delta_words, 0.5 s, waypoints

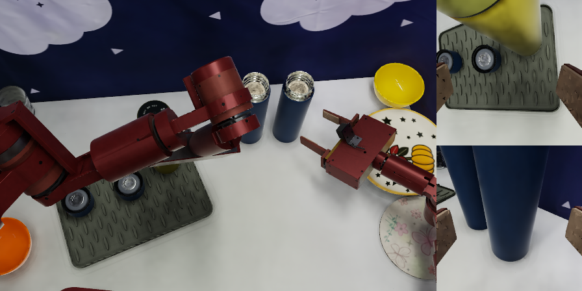R 213 859 443, -74 26 62, 65 0 76, 74. L -85 779 345, -40 88 25, 90 33 27, 74. Camera 962, 0 91 42, 100 0 0

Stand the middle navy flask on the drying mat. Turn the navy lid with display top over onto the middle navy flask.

R right 0 L left 51 down 92 near 37 tipaway 26 ccw 17 tipleft 6
